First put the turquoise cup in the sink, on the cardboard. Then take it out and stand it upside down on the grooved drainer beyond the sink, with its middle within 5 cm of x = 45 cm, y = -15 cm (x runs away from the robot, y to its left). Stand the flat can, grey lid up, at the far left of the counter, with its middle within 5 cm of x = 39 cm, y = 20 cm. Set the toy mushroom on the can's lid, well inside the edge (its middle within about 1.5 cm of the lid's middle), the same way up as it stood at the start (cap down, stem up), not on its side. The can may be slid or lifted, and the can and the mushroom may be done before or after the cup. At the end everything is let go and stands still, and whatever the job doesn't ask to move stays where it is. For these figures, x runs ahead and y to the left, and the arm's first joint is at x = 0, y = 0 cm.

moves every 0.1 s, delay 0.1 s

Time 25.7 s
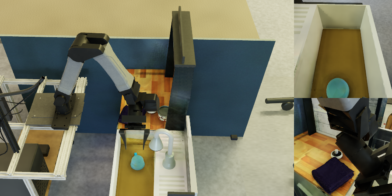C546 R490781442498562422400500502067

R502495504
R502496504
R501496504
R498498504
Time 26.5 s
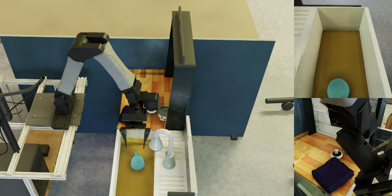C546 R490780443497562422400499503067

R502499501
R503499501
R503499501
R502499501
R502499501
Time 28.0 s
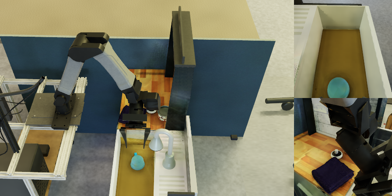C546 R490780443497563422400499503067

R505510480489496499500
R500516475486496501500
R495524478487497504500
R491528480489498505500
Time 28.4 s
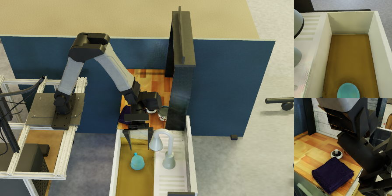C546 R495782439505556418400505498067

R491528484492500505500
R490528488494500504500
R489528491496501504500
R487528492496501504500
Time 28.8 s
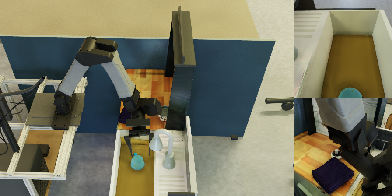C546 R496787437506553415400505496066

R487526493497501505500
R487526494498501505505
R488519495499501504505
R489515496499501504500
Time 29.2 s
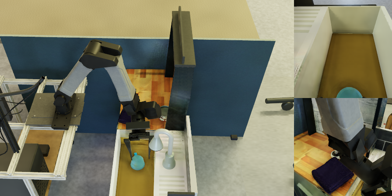C546 R495791437506551414400504496067

R489513496499501504500
R489513496499501503500
R489513496499501503495
R489513496499501504495
R489512496499501504490
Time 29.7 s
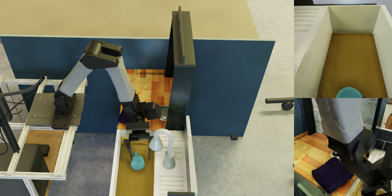C546 R495793436506551414400505496059

R489507497500501504490
R492502498499501503490
R496500499499501502490
R497500500499500502490
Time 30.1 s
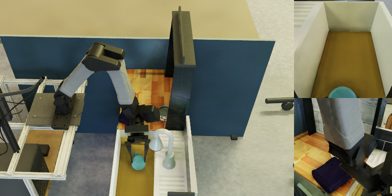C546 R493795435504551414400502497047

R497500500500500501490
R498500500500500501490
R498500501500500501495
R499500501500500501495
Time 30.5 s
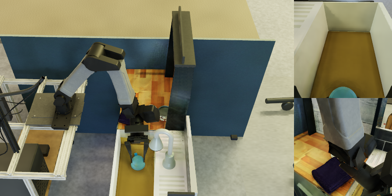C546 R493794435504551414400502497044

R499490503500500501495
R499481505500500501505
R499468507
R502456508501499499500
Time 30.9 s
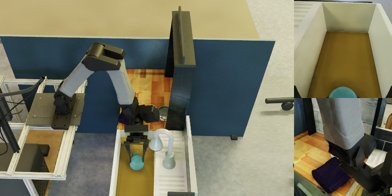C546 R490793436501551414400498497044

R507445511501494497500
R508442513502489496500
R505452513503487499500
R503464513505486501500
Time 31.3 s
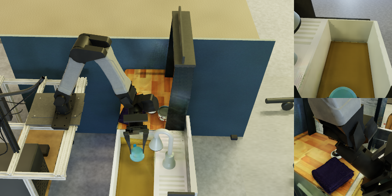C546 R492777437509550414400502491044

R504481511505489502500
R502491510505492502500
R502496509504494501500
R502496508503496500500
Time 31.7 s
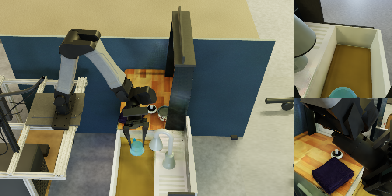C546 R492773438513551415401500485044

R503495507503496499500
R505494507503497498500
R505494506502497498500
R504495504
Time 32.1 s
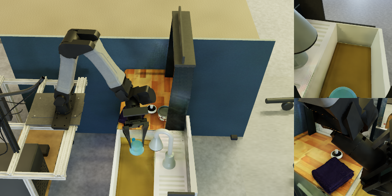C546 R492773439514553416401500483044

R501498502
hold
hold
hold
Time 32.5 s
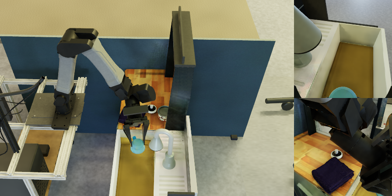C546 R493772440516553417402501481044

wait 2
R503496501499495499500
R506492502499489499500
R512487503498482498500
R521482504497478495500
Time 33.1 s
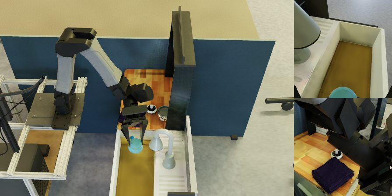C546 R491772441521554419404497473044

R526478504496475494500
R528477504496473494500
R528477504496472494500
R527477503496472494500
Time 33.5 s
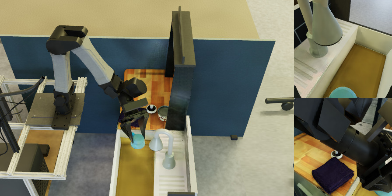C546 R495767444542553426414498450044

R528478503495472493500
R530479504495471493500
R533482505495471492500
R535483505494471491500
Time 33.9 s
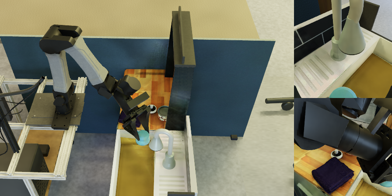C546 R500764445561550439430499429044

R537484506494472490500
R537486507494472490500
R538492505494473490500
R539497503495474491500
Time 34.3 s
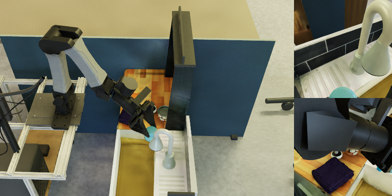C546 R508760447577543453448500415044

R538502500496478492500
R539500497496482491500
R535501496496487490500
R528506495496492490500
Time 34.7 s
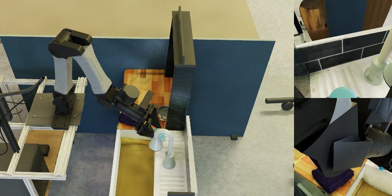C546 R516764448587540471468501405044

R520510495497496492500
R516511493497498493500
R513505493498499493500
R512500492498500493500
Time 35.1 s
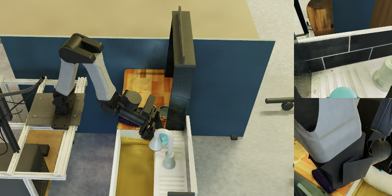C546 R518770449589537474472500404044

R510499492498500495500
R508499492499501496500
R507500493499501497500
R507501492499501497500
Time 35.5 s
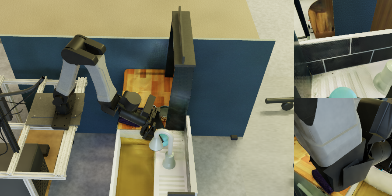C546 R519769449590535475473500404044

R507501492499501497515
R506500493499501498515
R505499496499501498511
R504497498
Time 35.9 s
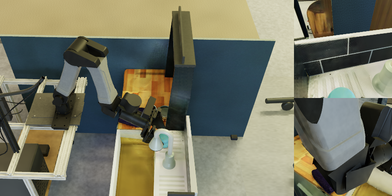C546 R520770447590534474472500404059

R503498499
hold
hold
R494497502
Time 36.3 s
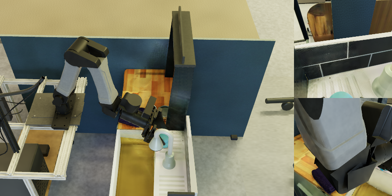C546 R521769447591532473472500404059

R489493503
R478485506
R468477509
R465476509
R469482508
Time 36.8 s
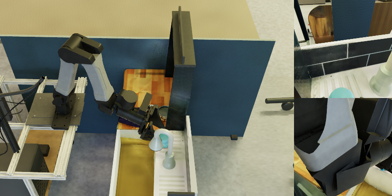C546 R516762448592529473472500404059

R476497506502500504500
R481508507503499507500
R485512506503499507500
R486511506503499506500
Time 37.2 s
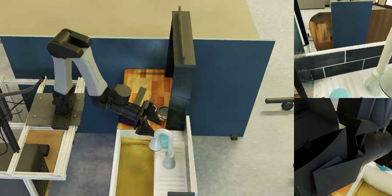C546 R513759449592529472471500404059

R488507505502499505500
R488506505502499504500
R490505505501499503500
R493504503
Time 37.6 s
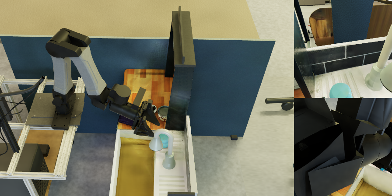C546 R511760449591531473472500404059

R497503502
hold
hold
R501498499
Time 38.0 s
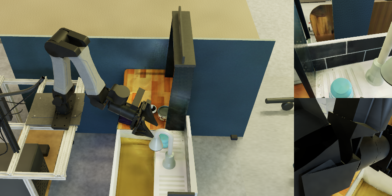C546 R510761450591533474472500404059

R501498499
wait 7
R500498515502502503500
R500497531503504507500
R505497549505507511515
R508501559507510515515
R516505553508514518508
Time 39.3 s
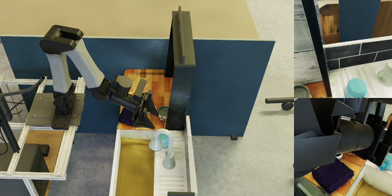C546 R512758463590537477475500403071

R520506545507517519500
R521511531505518517500
R517524522504517518500
R505536508502514517500
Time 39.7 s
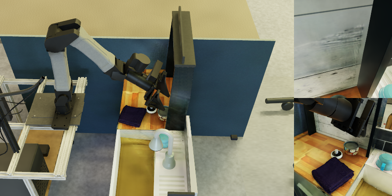C546 R524753482584548474468505405074

R498536499501511514500
R495526496500508509500
R498516497500506505500
R502508499499504502500
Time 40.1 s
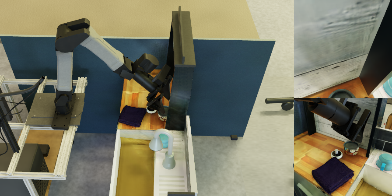C546 R523760482577556470462502407074

R503507499499504502500
R503507500499503502500
R503507500500503502500
R502507501500502502500
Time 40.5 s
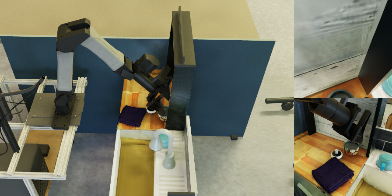C546 R523761481576557468460501408074

R501505501
R500502501
hold
hold
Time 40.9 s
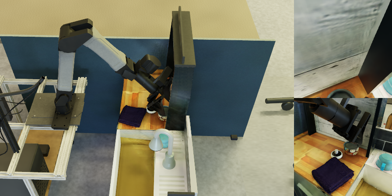C546 R523763482574558467459500409074

hold
R502500502
R502500503
R502500502
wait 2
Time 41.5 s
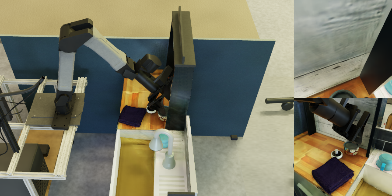C546 R524762482575558467459501409074

hold
R500509500
R501517500
R501523500
R502524500
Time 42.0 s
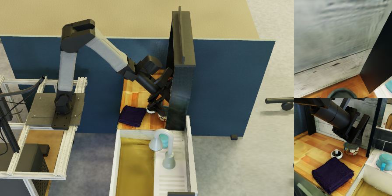C546 R524766482573560467459499409074

R502517500500500496500
R500513500500500496500
R498507500500500497500
R498503500500500497500
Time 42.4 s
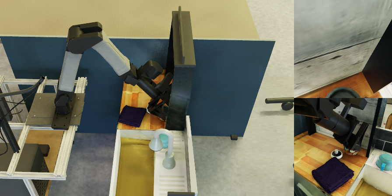C546 R524771482573560467459499409074

R498502500
R497503500
R496504500500500498494
R496504500500500499494
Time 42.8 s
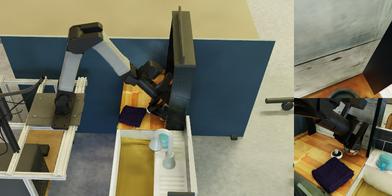C546 R525771482574558467459500409072

R496504500500500499488
R498502500500500500488
R499501500500500499488
R499501500500500500488
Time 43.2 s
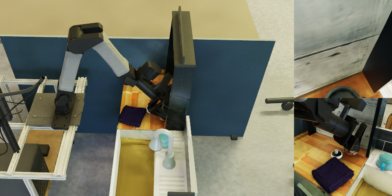C546 R524772482575558466459500409062

R499501500500500500488
R499501500500499501494
R499501500500500501494
R499487500500500501494
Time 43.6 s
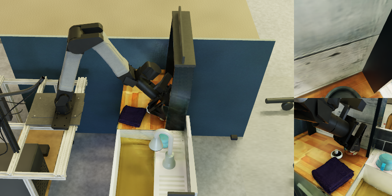C546 R524772482575557466459500409061

R499472500500500501504
R499463500
R501454500
R507457501501500497500
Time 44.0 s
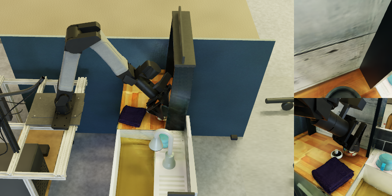C546 R522769482572560466459498409062

R508465501501500496500
R505476501
R503481500
R505480501
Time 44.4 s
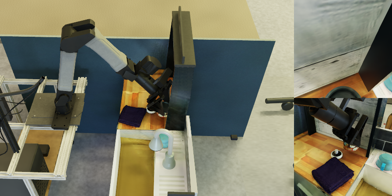C546 R522765482573560466459498409062

R506479501501499497500
R507479501501500496500
R507483501501500496500
R504491501
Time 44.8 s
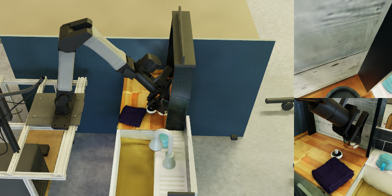C546 R524760482574558466459500409062

hold
R499504500
R499504500
R500503500
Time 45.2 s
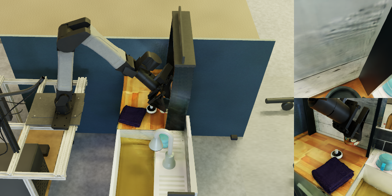C546 R524760482575558466459500409062

R500503500
R500503500
R500503500
R500502500
R500502501
R500502501
R500502500
R500502500
R500502500
R500502500
R500502500
R500502500
R498502512500494500500
R496503523500489500500
R493503536500482500500
R490503546499477500500
R490501535499481500500
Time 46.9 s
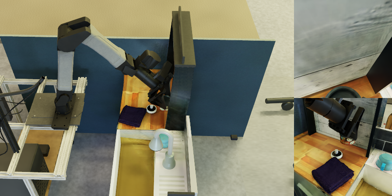C546 R523762491577559476470501405062

R492496535499480498500
R493491537499479496500
R494490531499482495500
R493489538499480495500
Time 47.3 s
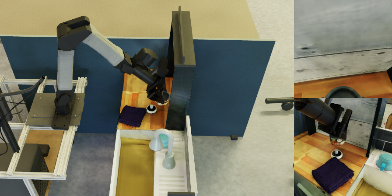C546 R521763500578561488485500401062

R493489540500479495500
R494489532500482495500
R492490536500480495500
R491490538500479495500
